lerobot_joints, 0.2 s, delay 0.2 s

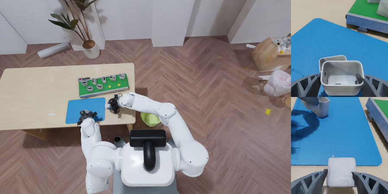R joints -23 -102 -17 -43 55 10 23, 442 301 56, 11 75 -65, 98 1 18, 37. L joints 113 -75 -113 -115 -42 44 30, 366 465 68, 64 42 -65, 56 -83 2, 46. Camera -83 3 1227, 46 1 -89, 0 -100 -1
{"right_j1.pos": -23.1, "right_j2.pos": -102.2, "right_j3.pos": -16.7, "right_j4.pos": -43.3, "right_j5.pos": 54.7, "right_j6.pos": 9.6, "right_j7.pos": 22.5, "right_grip.pos": 44, "left_j1.pos": 113.5, "left_j2.pos": -74.5, "left_j3.pos": -112.8, "left_j4.pos": -115.4, "left_j5.pos": -42.3, "left_j6.pos": 43.9, "left_j7.pos": 29.8, "left_grip.pos": 55}

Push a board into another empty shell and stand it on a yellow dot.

{"right_j1.pos": -8.8, "right_j2.pos": -99.1, "right_j3.pos": -30.6, "right_j4.pos": -50.3, "right_j5.pos": 29.1, "right_j6.pos": -16.6, "right_j7.pos": 24.2, "right_grip.pos": 35, "left_j1.pos": 131.6, "left_j2.pos": -47.4, "left_j3.pos": -119.9, "left_j4.pos": -113.3, "left_j5.pos": -44.2, "left_j6.pos": 35.1, "left_j7.pos": -9.9, "left_grip.pos": 47}
